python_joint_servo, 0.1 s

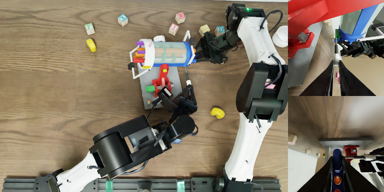R joints -4 136 116 -78 -39 76, 439 -172 91, -7 63 -77, -99 -13 -2, 20. L joints -64 131 54 66 -43 -85, 327 -150 79, 93 -35 -13, 4 -24 97, 13. Camera 40 33 856, 32 -3 -95, 0 -100 4
right.servo_j([-0.070, 2.368, 2.023, -1.356, -0.689, 1.323])
right.gripper.move(0.020)
left.servo_j([-1.115, 2.280, 0.944, 1.158, -0.751, -1.478])
left.gripper.move(0.013)

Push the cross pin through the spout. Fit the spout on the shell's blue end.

right.servo_j([-0.068, 2.373, 2.030, -1.363, -0.697, 1.320])
right.gripper.move(0.000)
left.servo_j([-1.113, 2.280, 0.949, 1.178, -0.750, -1.466])
left.gripper.move(0.000)
